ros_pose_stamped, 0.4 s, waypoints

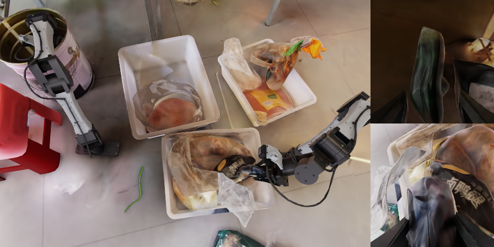R -119 -220 253, -9 72 -68, 94 -17 -31, 43. L 333 708 190, -23 56 -80, 95 -3 -30, 54. Camera -282 28 1020, 39 2 -92, 6 -100 1
right_pose: {position: {x: -0.1186, y: -0.2200, z: 0.2531}, orientation: {x: -0.740, y: -0.542, z: -0.193, w: 0.348}}
right_gripper: {position: 0.0430}
left_pose: {position: {x: 0.3327, y: 0.7077, z: 0.1898}, orientation: {x: -0.712, y: -0.626, z: -0.104, w: 0.300}}
left_gripper: {position: 0.0540}

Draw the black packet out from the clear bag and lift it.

right_pose: {position: {x: -0.1179, y: -0.2204, z: 0.2533}, orientation: {x: -0.739, y: -0.540, z: -0.195, w: 0.352}}
right_gripper: {position: 0.0000}
left_pose: {position: {x: 0.3402, y: 0.6981, z: 0.1862}, orientation: {x: -0.717, y: -0.634, z: -0.108, w: 0.268}}
left_gripper: {position: 0.0545}
